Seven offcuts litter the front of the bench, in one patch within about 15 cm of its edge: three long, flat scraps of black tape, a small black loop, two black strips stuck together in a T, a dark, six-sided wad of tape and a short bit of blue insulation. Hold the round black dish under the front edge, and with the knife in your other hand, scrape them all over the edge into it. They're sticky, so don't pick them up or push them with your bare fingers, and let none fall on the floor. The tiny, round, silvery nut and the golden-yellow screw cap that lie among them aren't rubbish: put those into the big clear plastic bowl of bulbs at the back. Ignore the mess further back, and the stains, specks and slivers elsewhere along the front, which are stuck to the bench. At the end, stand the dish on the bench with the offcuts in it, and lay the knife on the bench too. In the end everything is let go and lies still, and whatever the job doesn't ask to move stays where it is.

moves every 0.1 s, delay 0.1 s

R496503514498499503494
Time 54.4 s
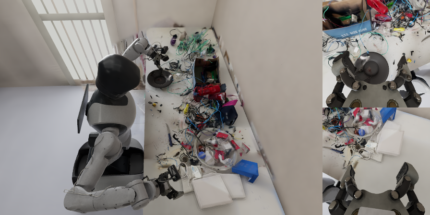C553 R521742313575555536546497411121e401736293 L509736536576559472465502406121e403752545

R493507528496498506494
R491508537496497506490
R491509536496497507493
R490509536495497507491
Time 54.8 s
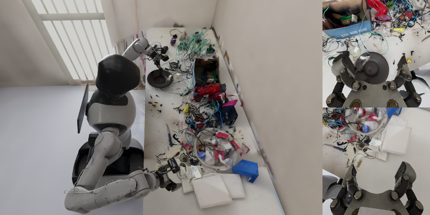C553 R517745326568564534547496412109e404735292 L509736536576559472465502406121e403752545

R491508537495497507494
R490509537495497507490
R491509536495497506493
R490509536495497506490
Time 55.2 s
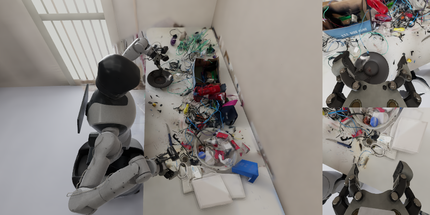C553 R514748338562572532549496413099e410733290 L509736536576559472465502406121e403752545

R490509536496496507494
R491509537496496507491
R491509537495497507493
R490509537495496507490
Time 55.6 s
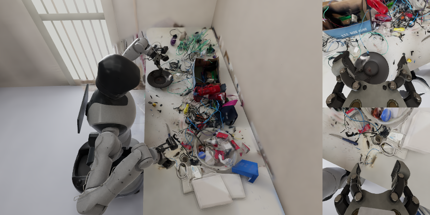C553 R510752352554579529552496415088e422730289 L509736536576559472465502406121e403752545

R490508537495496506493
R491508536495496506491
R490509538496496507494
R490509537496496507491
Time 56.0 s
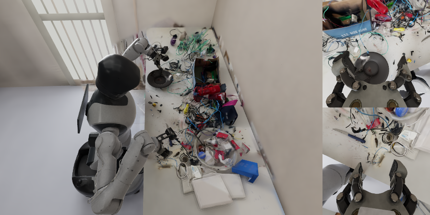C553 R506756368544587525555496417075e442726291 L509736536576559472465502406121e403752545

R489510537495496507493
R491507536495496506490
R492505535495497506493
R491506535495497506491
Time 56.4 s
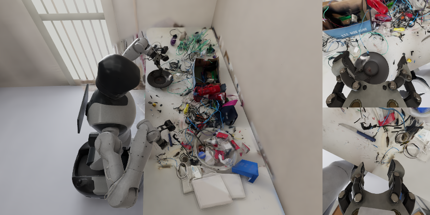C553 R502760382534592521558497419064e460719299 L509736536576559472465502406121e403752545

R491507535495497506493
R491507535495497507490
R491508534495497507493e530471535
R491508534495497506491e526471537
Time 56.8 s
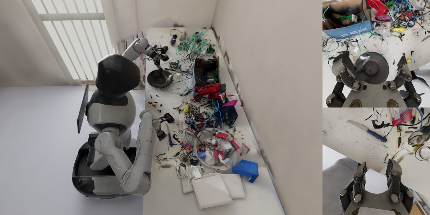C553 R498763394524596517561499421053e472711310 L509736536576559472465502406121e403752545

R493506533495497505494
R492507534495497506491
R491508535495498506493
R489511535495498507491e517482544
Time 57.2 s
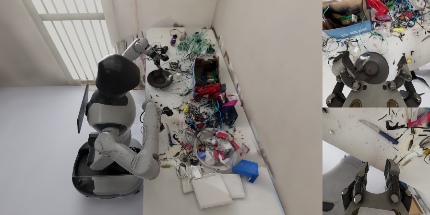C553 R495765408516598511563498422043e482703325 L509736536576559472465502406121e403752545

R489511534496497507494e513481543
R493509532496498504493
R492510533496498504495
R491513534497498504494
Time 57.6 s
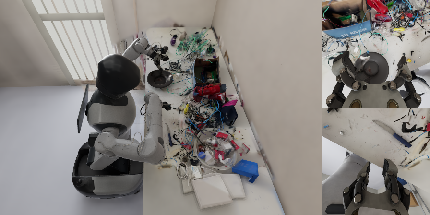C553 R491770423507600506565500424033e488699344 L509736536576559472465502406121e403752545

R490515534497499504500e505493542
R490516533498499504500e502492541
R493514531498499501500
R493515531
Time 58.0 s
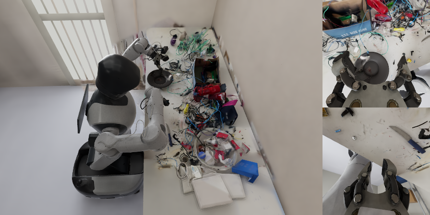C553 R488775435503600504566501425030e490698357 L509736536576559472465502406121e403752545

R491518531499499501500
R494512518
R494511516e495495521
R495512518e493493523
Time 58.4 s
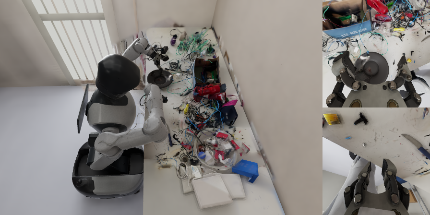C553 R485780444501600504566502425030e490699368 L509736536576559472465502406121e403752545

R497511517
R499506510
R498505509
R498506510e492491515
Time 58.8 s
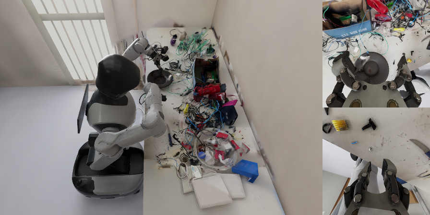C553 R484783449503600504567501425030e488698375 L509736536576559472465502406121e403752545

R497507509e489487516
R502504506
R501503505
R500502506
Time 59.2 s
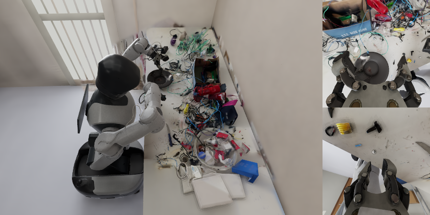C553 R483785453502600503567501426030e486695379 L509736536576559472465502406121e403752545

R500503505e490489511
R499503505e488486511
R503502503
R502501503
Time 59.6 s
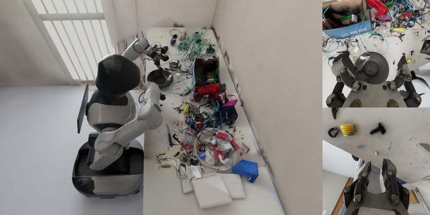C553 R482787455502600503567501425030e483693382 L509736536576559472465502406121e403752545

hold
Re495494503
Re495494503
R503499499
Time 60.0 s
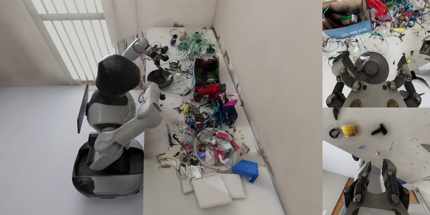C553 R482787455502600503567501425030e482692383 L509736536576559472465502406121e403752545

hold
hold
hold
hold
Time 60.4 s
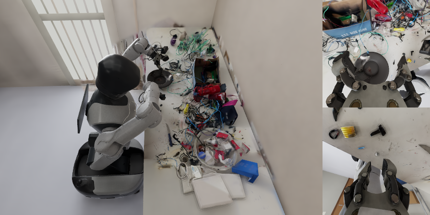C553 R482787455502600503566501425030e482691383 L509736536576559472465502406121e403752545

hold
hold
hold
R500509500
R501516500
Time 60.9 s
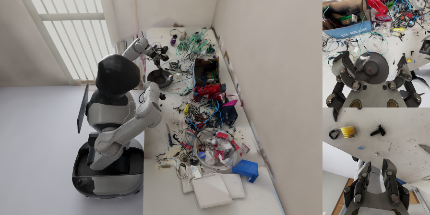C553 R483788455503600504566501425030e482692384 L509736536576559472465502406121e403752545

R498516499
R497514500e497501508
R498513500e496499508
R501510499
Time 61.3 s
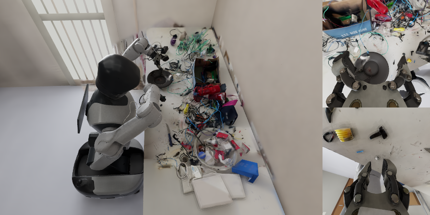C553 R483793455502600504567501425030e482693385 L509736536576559472465502406121e403752545

R501508500
R499507500
R498507500
R498507500e497499505
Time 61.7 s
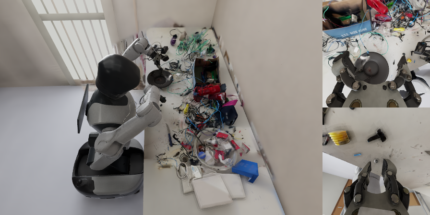C553 R483796455502600504566501425030e482693387 L509736536576559472465502406121e403752545

R498507500e496499506
R501506499
R500503500
hold
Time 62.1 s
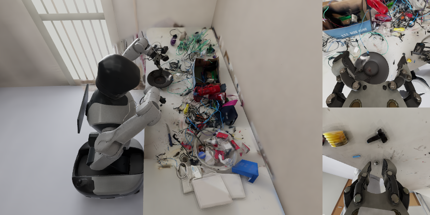C553 R483797455503600503567501425030e481693388 L509736536576559472465502406121e403752545

hold
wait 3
R499500501500500500489
R499499500500500500489
R500499500500500500474
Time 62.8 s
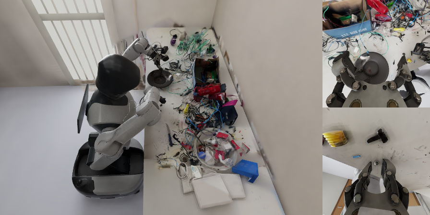C553 R483797455503600503567501425021e481693388 L509736536576559472465502406121e403752545

R500499500500500500479
R500499500500500500491
R500499500500500500491
R500499500500500500491
R500477500
R500454500
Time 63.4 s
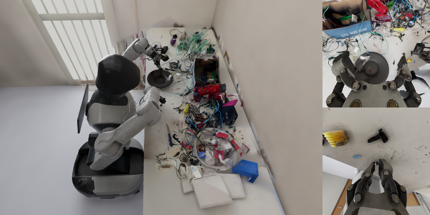C553 R482795454501600502567501425009e480692387 L509736536576559472465502406121e403752545

R504464502
R506487502
R502499500
hold
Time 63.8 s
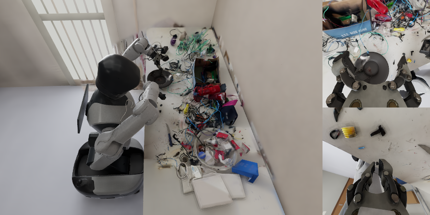C553 R483786455502600503567501425009e478687384 L509736536576559472465502406121e403752545

hold
R513493494500502499491
R524486488501504497491
R531482485502506496491
R529483484502505497491
R529483484501505497491
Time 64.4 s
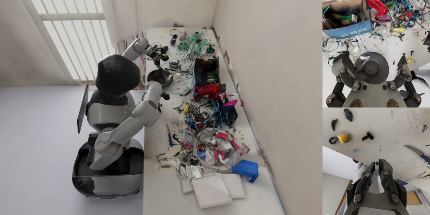C553 R492780450506600505562500422009e478684379 L509736536576559472465502406121e403752545

R529483484501505497491e492487487
R530483484502505496491e492487487
R531483483501506496491
R531485483501506497491
